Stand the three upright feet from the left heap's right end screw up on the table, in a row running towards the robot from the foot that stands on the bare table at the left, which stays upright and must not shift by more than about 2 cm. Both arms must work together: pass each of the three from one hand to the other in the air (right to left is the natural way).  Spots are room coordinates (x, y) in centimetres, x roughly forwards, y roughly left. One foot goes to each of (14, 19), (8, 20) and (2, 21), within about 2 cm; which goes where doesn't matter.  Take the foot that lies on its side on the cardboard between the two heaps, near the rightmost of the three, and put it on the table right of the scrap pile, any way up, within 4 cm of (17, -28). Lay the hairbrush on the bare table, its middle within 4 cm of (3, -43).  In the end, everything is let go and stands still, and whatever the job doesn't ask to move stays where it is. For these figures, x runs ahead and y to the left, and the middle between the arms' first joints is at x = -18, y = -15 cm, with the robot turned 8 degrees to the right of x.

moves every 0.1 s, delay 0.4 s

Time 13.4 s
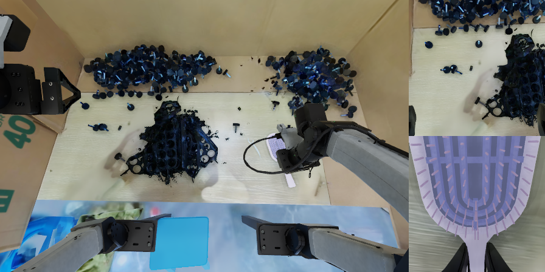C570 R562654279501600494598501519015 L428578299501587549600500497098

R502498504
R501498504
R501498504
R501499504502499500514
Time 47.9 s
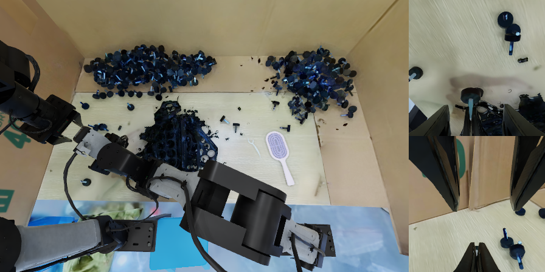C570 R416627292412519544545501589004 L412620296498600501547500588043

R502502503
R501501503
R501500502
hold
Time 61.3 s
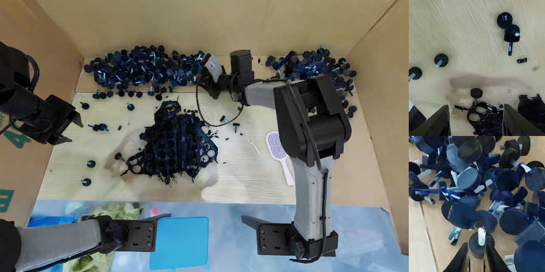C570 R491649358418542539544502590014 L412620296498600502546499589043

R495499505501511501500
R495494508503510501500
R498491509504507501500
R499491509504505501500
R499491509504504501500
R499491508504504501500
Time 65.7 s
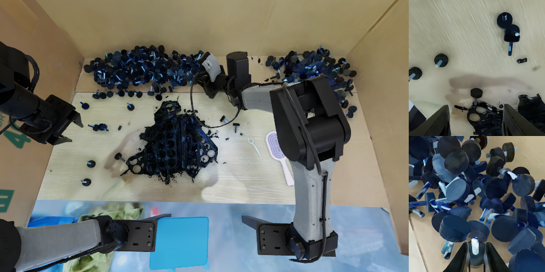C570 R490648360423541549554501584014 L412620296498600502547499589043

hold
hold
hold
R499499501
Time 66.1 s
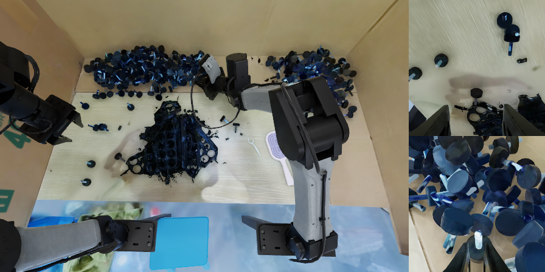C570 R490650360423542548553502585014 L412620296498600502547499589043

R499499502
R498500502
R498500502
R498501502
R498501502
R498501502
R498501502
R498501502
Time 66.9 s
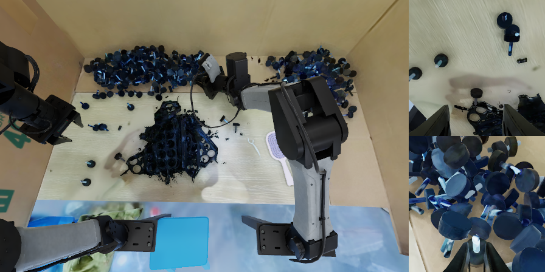C570 R490649360423541548553502585014 L412620296498600502547499589043

R499501502
hold
hold
hold
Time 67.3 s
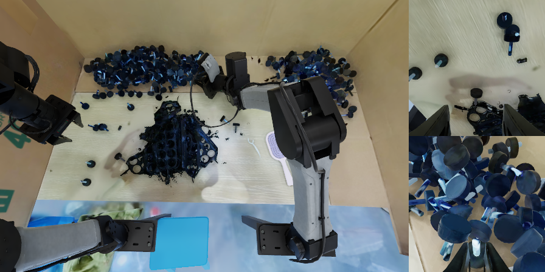C570 R489649361422541547553502585014 L412620296498600502547499589043

hold
R500500501500501499486
R501500502500501500486
hold
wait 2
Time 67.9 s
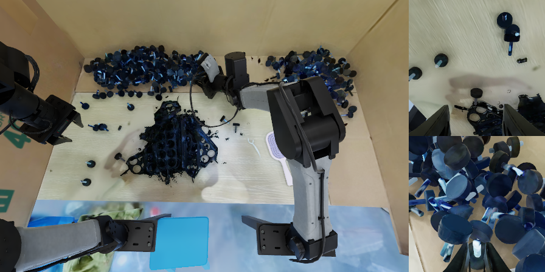C570 R489650361422541547553502585010 L412620296498600502547499589043

R505499495
R509499490
R514493486
R518488481
R523471478
R527454478
R502449466502498503497
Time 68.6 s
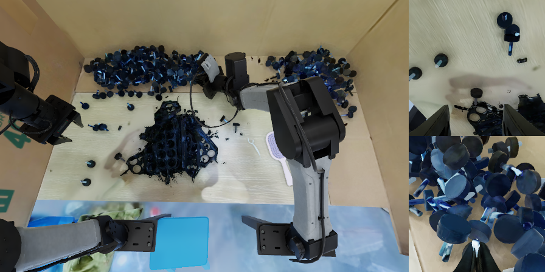C570 R489650361422541548553501585004 L412620296498600502547499589043

R475451453505497506497
R449467442505495508497
R434478439505496509497
R435478444507498510497
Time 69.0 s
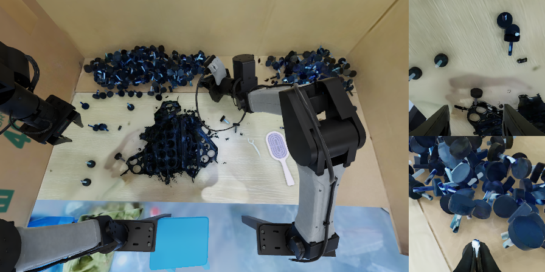C570 R496645356424543549555503583004 L412620296498600502547499589043

R441472450509502512497
R444464455510503514497
R444460457511504515497
R444461456510504515497
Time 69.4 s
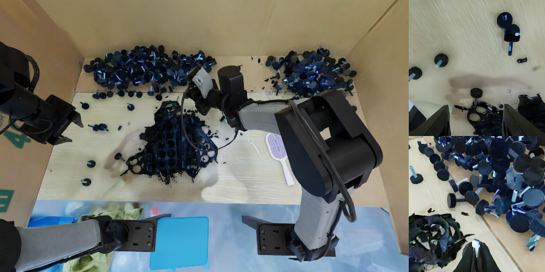C570 R480641337420540544549503587004 L412620296498600502547499589043

R444465455509504514497
R445473455507504513497
R445480456506504513497
R446484460505505512497
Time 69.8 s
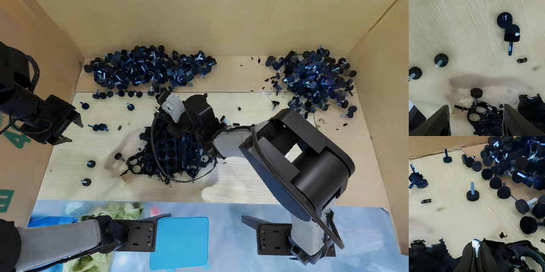C570 R458638318415532543546502589004 L412620296498600502547499589043

R447484462505505512497
R454483477504505511497
R460483492503505509497
R470487507502505507497
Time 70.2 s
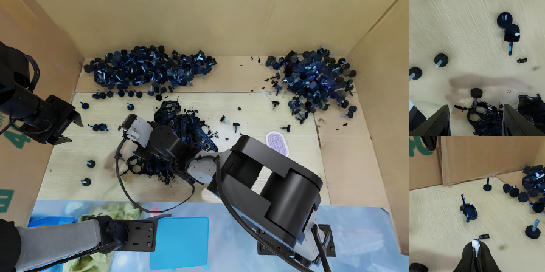C570 R437633300412520543543499590004 L412620296498600502547499589043

R477491516500505504497
R488498512499503501497
R497503507
R503505503
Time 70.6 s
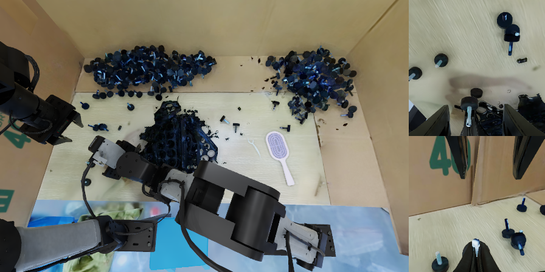C570 R420631289410512542543498590004 L412620296498600502547499589043

R503505502
R503503502
R503503502
R503503502
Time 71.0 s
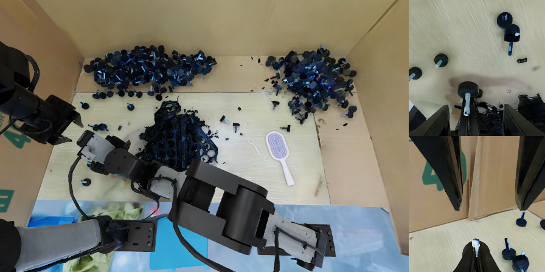C570 R414628292411508546546499589004 L412620296498600502547499589043

R503502502
R502502502
R502502501
R502502500
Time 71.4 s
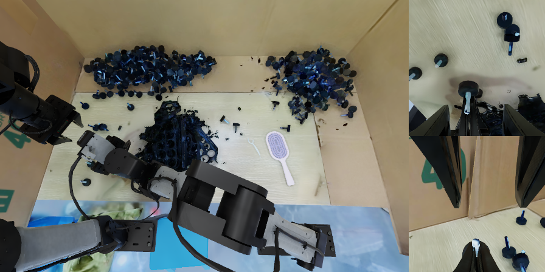C570 R414629292411508546546499589004 L412620296498600502547499589043

R501502499
hold
hold
hold
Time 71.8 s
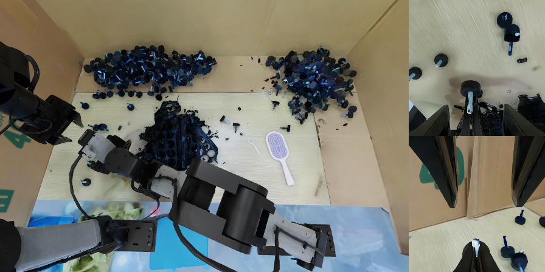C570 R414629293412508546546500589004 L412620296498600502547499589043

L501508498
L503516495
L505523494
L505524497
L502521502503499501500
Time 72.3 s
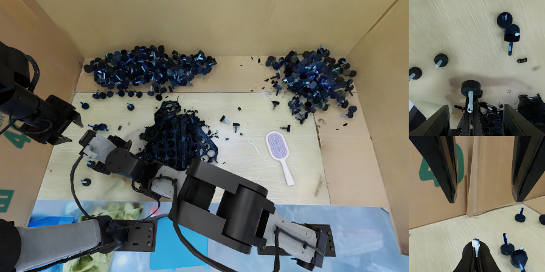C570 R414630293412509546546500589004 L412621296498600502547499589043

L500517505504499502500
L498513507504499502500
L498511507504499502500
L497506507503498501500
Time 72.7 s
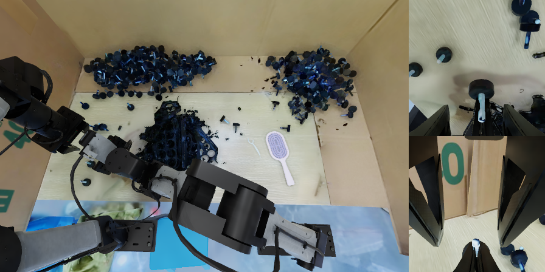C570 R414630293412509546546500589004 L414628292499600498547502588043

L497503507503498501500
L498501506503498501500
L498501505
L498501503
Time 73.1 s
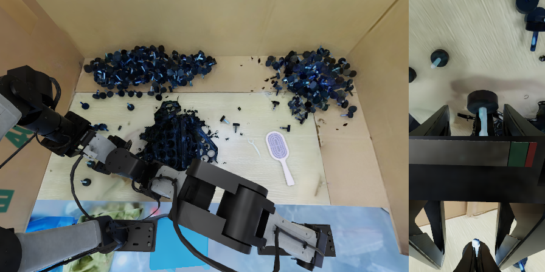C570 R414630293412509546546500589004 L414633291499600499548501588043

L499500503
L499500502
hold
hold
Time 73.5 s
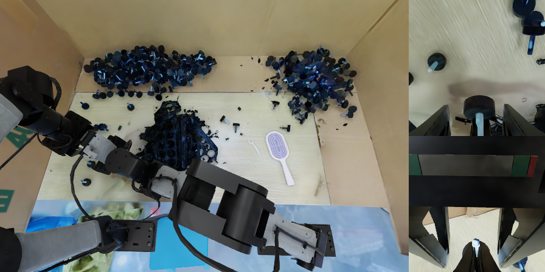C570 R414630293412509546546500589004 L414633292498600501548500588043

hold
hold
L500500500500500500460
L500500500500500500460
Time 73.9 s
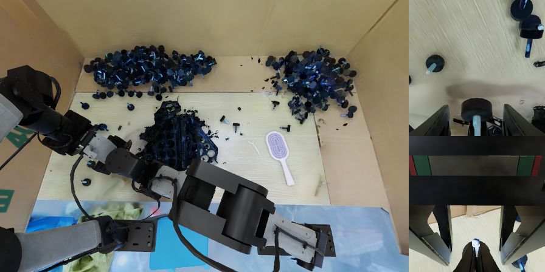C570 R414630293412509546546500589004 L414633293498600502547499588043

L500500500499500500477
L500500499499500500478
L500500499499500500478
R500499501500501500514
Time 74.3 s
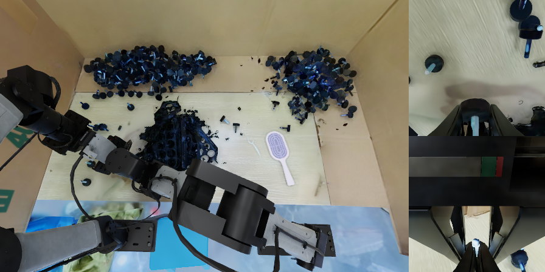C570 R414630293412509546546500589004 L414633293498600502546499589023

R500499500500501500506
hold
hold
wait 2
R511499496
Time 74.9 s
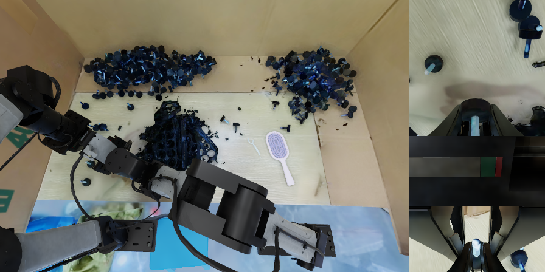C570 R414630293412509546546500589010 L414633293498600502546499589023

R522498490
R532496487
R536490488 L498500501
R542480501499501500500 L497500503
R547473512497502498500 L497499503
R558468522494504494540 L492508505496510495490
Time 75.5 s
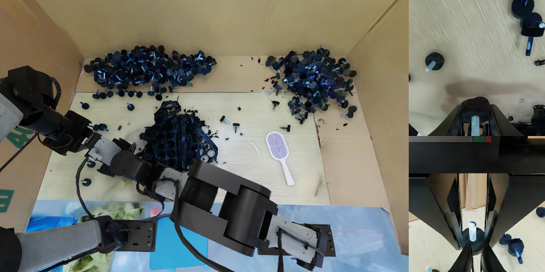C570 R419633291413512547547499588009 L414633293499600501546500589023

R566472524491505490540 L488517507491520489490
R570482517488504485522 L485525508487528483490
R571490512485502482500 L487528505485533479490
R567499508484501481500 L493524502488531480490
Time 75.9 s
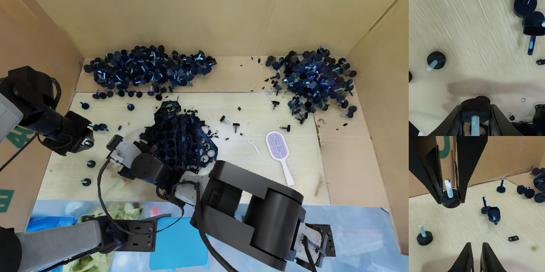C570 R434632292416519551552498586018 L414633292499600500547500588023

R565505505484501480500 L497522499490528481490
R551512499485499482500 L503520495494519486490
R538516493487497484500 L505520495497511490490
R520517489490495489500 L506517495499506493490
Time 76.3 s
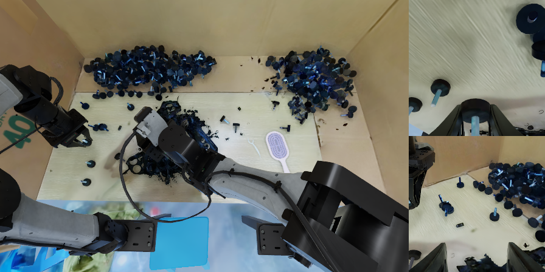C570 R458619303425531558561499579049 L407642296509598485565506576023

R508513489493494493500 L505517496500503494490
R500505490496494497500 L506517496499501495490
R497500492498495499500 L506516496499500495490
R496496493499495501500 L506514496500500496490
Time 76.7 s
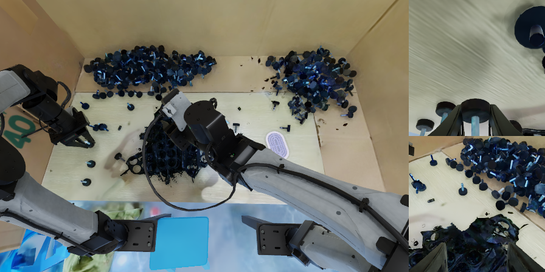C570 R475618307434547559566499575049 L406648296515596475578503562023

R495495494499495501500 L506513496500500496490
R496494496500496502500 L506510495500500496490
R496494497500497502500 L506508496500500495490
R497494499 L506507495499500495490
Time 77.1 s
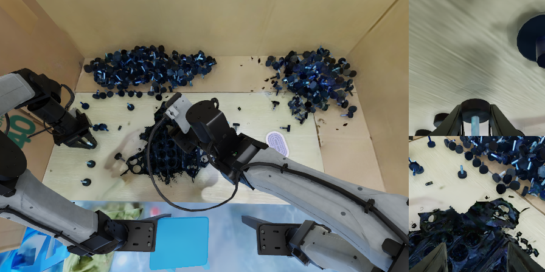C570 R477622305436554555565499576049 L405651296516596475580503560023

R498495500 L506506495499500495490
R499496501 L506506495499499495490
R499497502 L506505495499499496490
R500498502 L505505495499499496490
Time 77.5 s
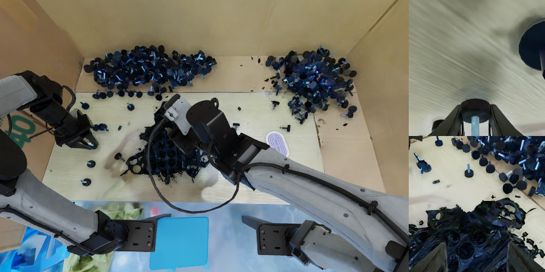C570 R476622304434554552562500579049 L405653296515596476580502560023

L504503497
L502501499
hold
hold
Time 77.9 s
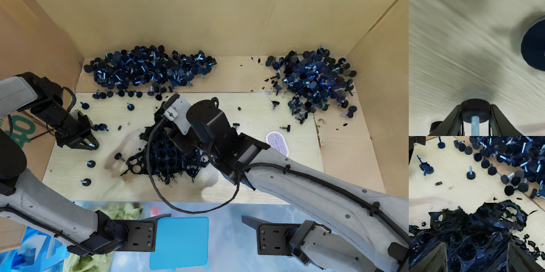C570 R476621304433553552561501579049 L406654296517595475580501560023

L500500499500500500515
L500500499500500500515
L500500500500500500514
hold
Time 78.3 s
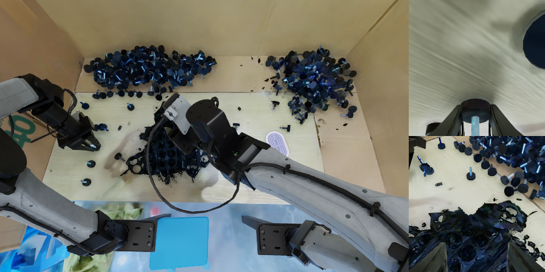C570 R476621304433553552561501579049 L407654295520595475579499561023

hold
hold
L500485501
L500471500
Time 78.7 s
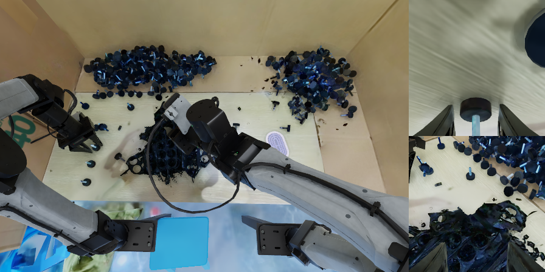C570 R476621304433553552561501579049 L407654295520595475579499561036

L502451498503500503500
L503435496508500506500
L508424488515500511500
L511421483519500515500
L512437480516500514500
L511455482511499512500
L504479489505498508500
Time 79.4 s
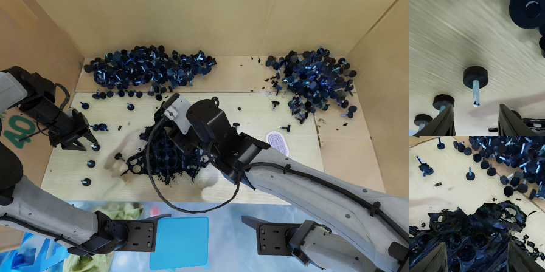C570 R476621304433553552561501579049 L407643295518596479579498561037

L501493493501498505500
L499497497500498504500
L498496499500499504500
L498496499500499504500
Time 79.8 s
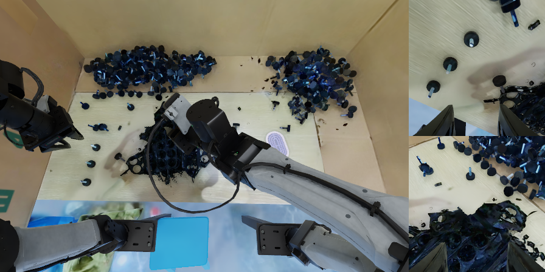C570 R476621304433553552561501579049 L411623290506600499580496559037

L499496500500499504500
L499496500501499503500
L499496500
L499496500
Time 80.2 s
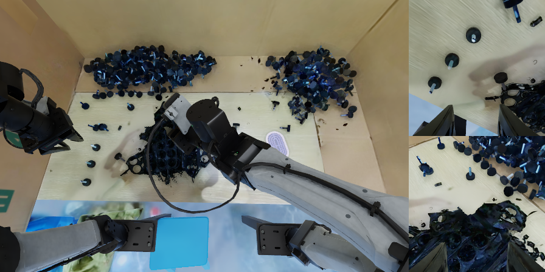C570 R476621304433553552561501579049 L411623289505600498580497560037

L499498500
hold
hold
hold
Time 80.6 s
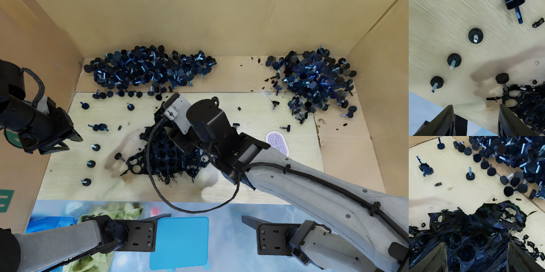C570 R476621304433553552561501579049 L411622289503600498580499561037

hold
hold
hold
hold
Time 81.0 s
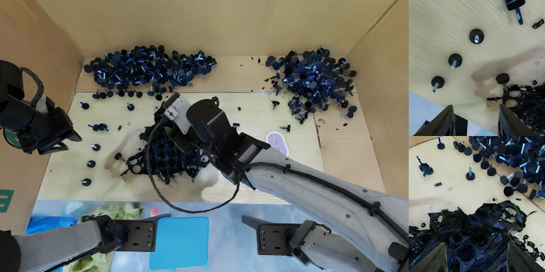C570 R476621304433553552561501579049 L411622289502600499579499561037

hold
hold
hold
hold
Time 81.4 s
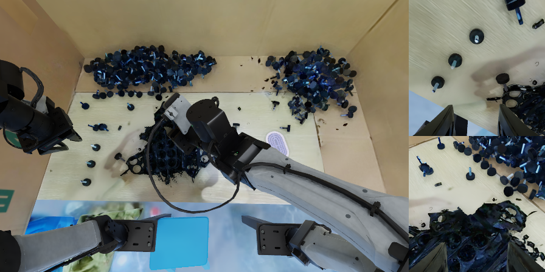C570 R476621304433553552561501579049 L411622289502600499579499561037

hold
hold
hold
hold
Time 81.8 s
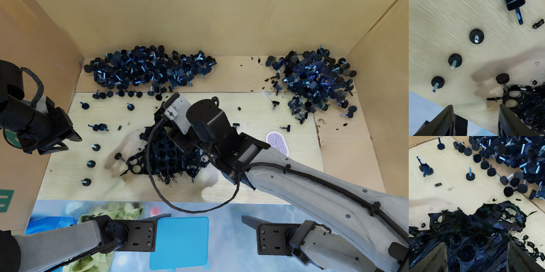C570 R476620304433553552561501579049 L411622289502600499579499561037

done
